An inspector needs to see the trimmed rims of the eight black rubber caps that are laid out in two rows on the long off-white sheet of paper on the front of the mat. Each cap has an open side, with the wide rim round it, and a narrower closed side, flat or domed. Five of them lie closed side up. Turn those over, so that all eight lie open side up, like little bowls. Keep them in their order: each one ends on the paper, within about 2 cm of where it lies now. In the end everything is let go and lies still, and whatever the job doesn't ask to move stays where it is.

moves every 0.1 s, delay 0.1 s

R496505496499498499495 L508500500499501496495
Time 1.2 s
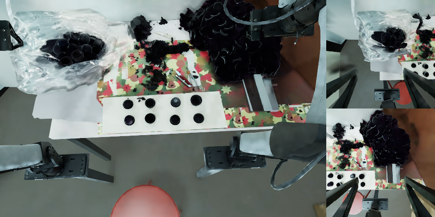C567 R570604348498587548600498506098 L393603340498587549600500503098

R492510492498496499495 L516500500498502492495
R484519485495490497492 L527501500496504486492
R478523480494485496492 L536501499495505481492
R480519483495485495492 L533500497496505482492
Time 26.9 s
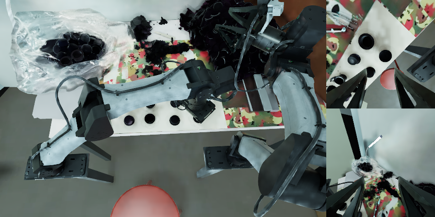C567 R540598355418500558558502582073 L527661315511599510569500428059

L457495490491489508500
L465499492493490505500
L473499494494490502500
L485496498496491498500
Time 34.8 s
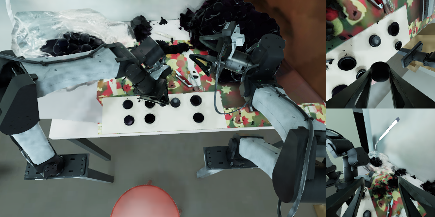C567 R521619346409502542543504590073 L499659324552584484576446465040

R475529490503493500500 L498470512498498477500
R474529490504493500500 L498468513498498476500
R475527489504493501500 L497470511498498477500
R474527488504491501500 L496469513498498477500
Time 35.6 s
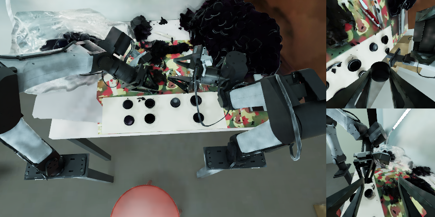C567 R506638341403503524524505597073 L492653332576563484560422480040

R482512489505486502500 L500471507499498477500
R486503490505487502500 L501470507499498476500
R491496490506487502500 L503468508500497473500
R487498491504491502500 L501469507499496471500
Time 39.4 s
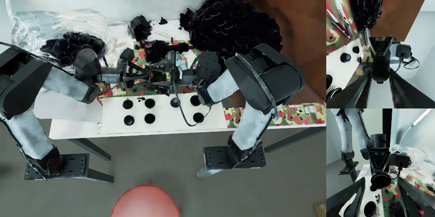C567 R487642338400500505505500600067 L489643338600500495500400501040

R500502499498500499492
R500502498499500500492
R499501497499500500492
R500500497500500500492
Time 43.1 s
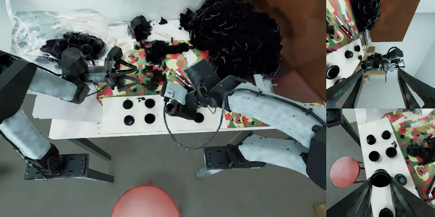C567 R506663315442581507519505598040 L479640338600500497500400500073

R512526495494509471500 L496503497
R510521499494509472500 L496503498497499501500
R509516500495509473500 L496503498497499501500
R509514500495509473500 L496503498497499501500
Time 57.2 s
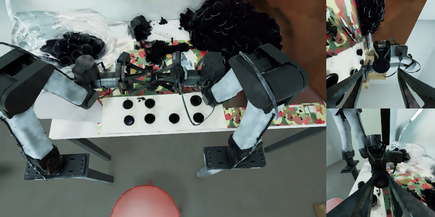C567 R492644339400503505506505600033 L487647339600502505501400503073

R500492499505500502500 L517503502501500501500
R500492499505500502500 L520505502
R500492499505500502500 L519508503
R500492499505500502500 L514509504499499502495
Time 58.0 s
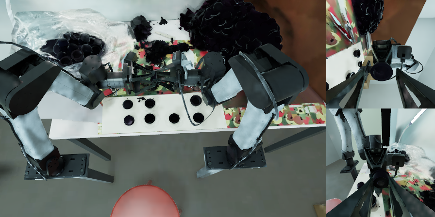C567 R492643339400502505505502600033 L493646338600501504501400501065

R500496499 L501505500498500501492
R500497499 L502505499498500501492
R500496499 L502505499498501501492
R500496499 L502505499498501501492
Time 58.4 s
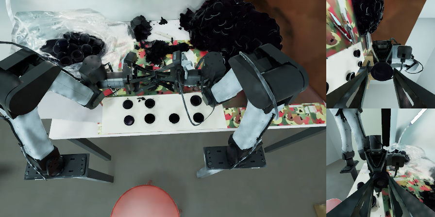C567 R492643339400501505505502600033 L493646338600501504501400501053

R500496499 L502505499498501501492
R500496499 L502505499498500501492
R500496499 L502505499498500501492
R500496499 L502505500498500501492
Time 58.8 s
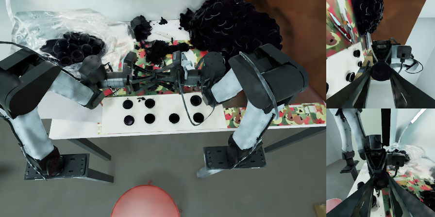C567 R492644339400502505505503600033 L493645338600500504500400500041

R500495499 L501506500497501501492
R500496500 L501506500497501502492
R500496500 L502507499497501502495
R500496500 L502507500497500502495
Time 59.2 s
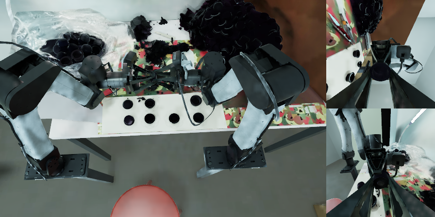C567 R492644339400502505505503600033 L493645338600500504500400500039

R500496499502500501522 L502507500497500502506
R500496500502500501522 L502507500497500502500
R500497500501500501514 L502506499
L502505499
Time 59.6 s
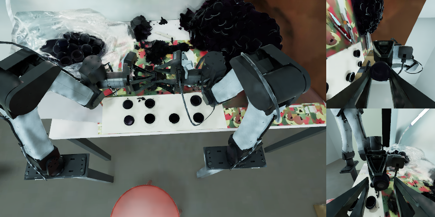C567 R492642339400501505505500600054 L493646338600501504500400501039

L501505499
R500503500 L501505500
R506505501496504499519 L499502499500502503500
R512508502494508498519 L497500499503503506500
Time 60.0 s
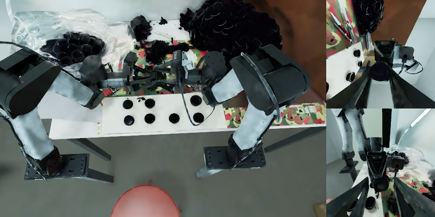C567 R492642339400500505505499600063 L493646338600501504501400502039

R523500504494513498511 L496502498506505511500
R532491508495517498500 L495502498509508515500
R530490510496516499500 L497505497508508514500
R529489512495515499500 L503514495506509516500
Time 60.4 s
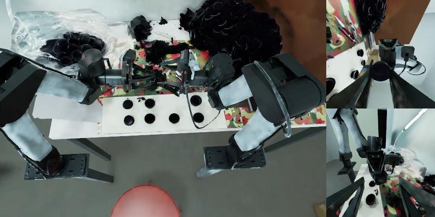C567 R498637339401500515515498599073 L492644338600509502510401495039

R529493512492513498500 L508522491505509518500
R529494512490512498500 L510521490504509517500
R529490511491511498500 L512517489506509517500
R528491511490510498500 L512516490508509518500
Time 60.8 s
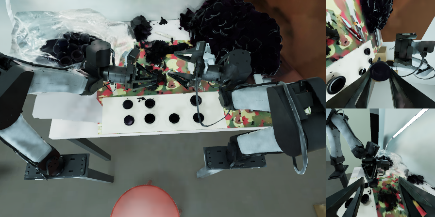C567 R507628342404498528528494596073 L494649338597524496524404489039

R525491512490509499500 L511514493508508517500
R525486513491508499500 L511514493508508517500
R525483513491507499500 L510517493507508519500
R524484512491506500500 L509518493506507518500
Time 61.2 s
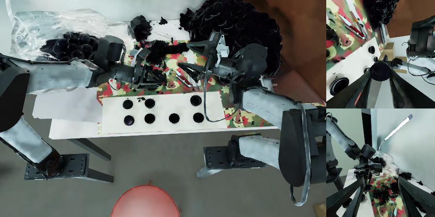C567 R517620346408499540540496591073 L499650336591540491537410476039

R524482511492505500500 L509522493506507519500
R524483511491505500500 L508528492505507521500
R523484511492504500500 L507528493504507520500
R523480510493504501500 L508526493505508520500
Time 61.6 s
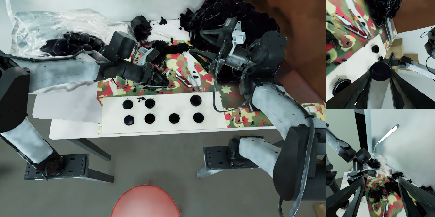C567 R526611350412499547547496588073 L503653335583554489548419466039

R524479511493504501500 L507525494506508520500
R522480510493504501500 L506523494505507519500
R520480509494503501500 L507526493506508521500
R518483508493503501500 L507528493507509524500
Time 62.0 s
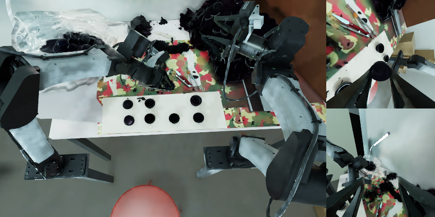C567 R533602353415499552552496585073 L507657334573567489557430457039

R513492505493502502500 L508531493508510526500
R507499504493501502500 L506533492509510527500
R502506502493499502500 L501536492509510529500
R502506502494499502500 L498537494509510529500
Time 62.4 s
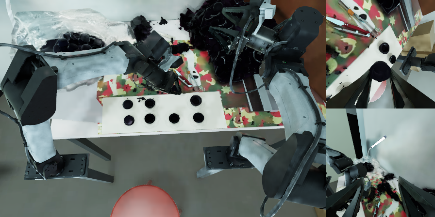C567 R536598354416499554554497584073 L513662333557582491565448444039

R502505502495500501500 L494535495509510530500
R502505503495500501500 L490532496509510530500
R502505503495500501500 L487528496509510530500
R502504503496500501500 L485525496509510530500
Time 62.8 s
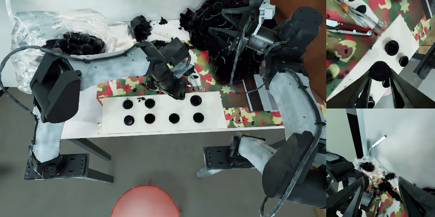C567 R536599354415500553553498585073 L516668333539592496568468434039

R502503503496500501500 L480524493508510531500
R502503503496500501500 L477523491506510530500
R502503503496500501500 L475521490503508527500
R502503503496500501500 L476520492502506522500
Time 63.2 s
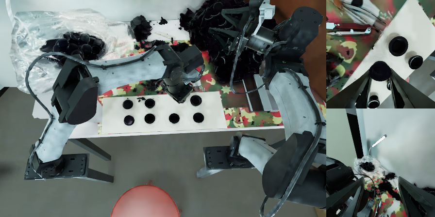C567 R536599354415500553553498585073 L516672332519598503566489426039

R502503503496500501500 L479519494501505518500
R503503503497501501500 L486515497500503512500
R502503503 L492511500500502507500
R501502502 L495508501500501504500
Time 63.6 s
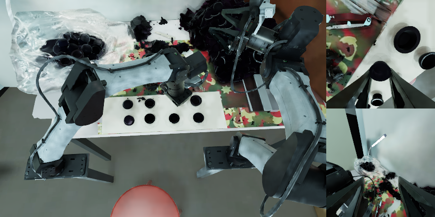C567 R536599354415501553553500585073 L513675332509600505564498424039

R501502501 L495508499499501504500
R501502501 L495508498499501504500
R501502501 L494508497499501504500
R501502501 L494508497499501504500
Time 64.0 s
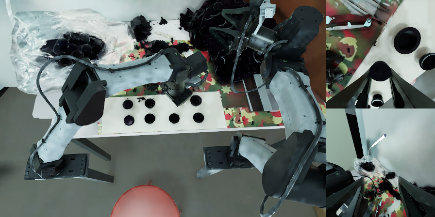C567 R536599354415501553553500585073 L514675332509599505564498423039

R501502501 L493508497498501505500
R501502501 L492508496498501505500
R500502501 L492508496498501505500
L492508496498501505500
L492508496498501505500
L492508496498501505500
L492508496498501505500
L493508497498501505500
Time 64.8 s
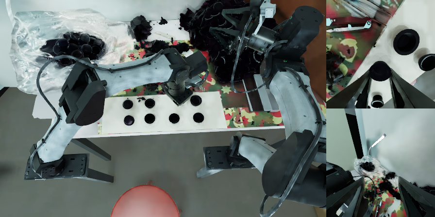C567 R536599354415501553553501585073 L514675332509599506564498423039

L494507497499500504500
L496505498499500503500
L497503499
L497503499
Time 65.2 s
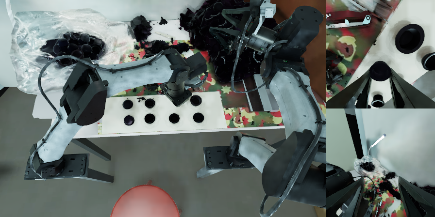C567 R536599354415501553553501585073 L513676332507600505564499423039

L497503499
L498503499
L498503499
L498503499
L499502499
L499502500
L499502500
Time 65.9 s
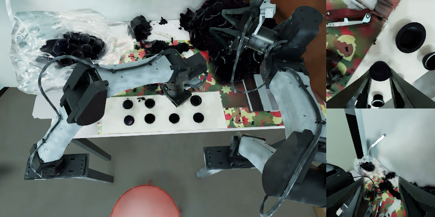C567 R536600354415501553553501585073 L513676331507600504564499423039

L499502500
L499502500
L499502500
L499502500
L499502500
L499502500
L499502500
hold
L499506501501500502500
L498509502501500503500
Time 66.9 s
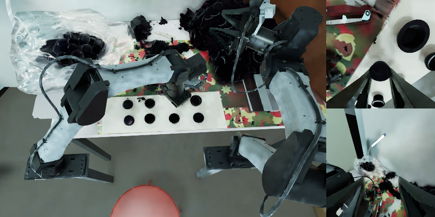C567 R536600354415501553553501585073 L512677331505600504564500423039

L499504501501500501521
L501497499500500499521
L501488499500497500513
L500482500500494501500
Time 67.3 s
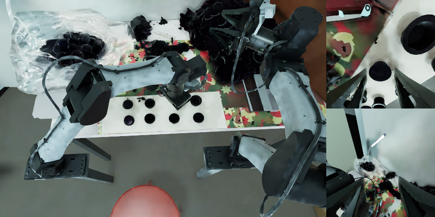C567 R536600354415501553553501585073 L511679332503600504564501423059

L497460502500490500500
L492445501500487500500
L476451496497486502500
L461462491495486503500
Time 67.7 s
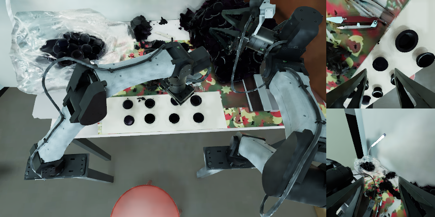C567 R536600354415501553553501585073 L512669333504600505569501427059

L456472489494487503500
L454475492496487501500
L458478496499488497500
L466482497500490496500
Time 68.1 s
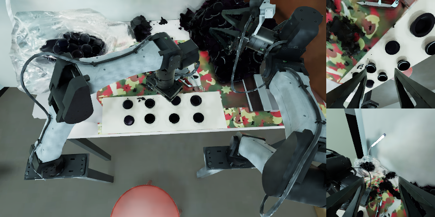C567 R536600354415501553553501585073 L496663331496600501577503437059

L469485499501490495500
L470489500501490494500
L468492498500490495500
L466494498500489495500
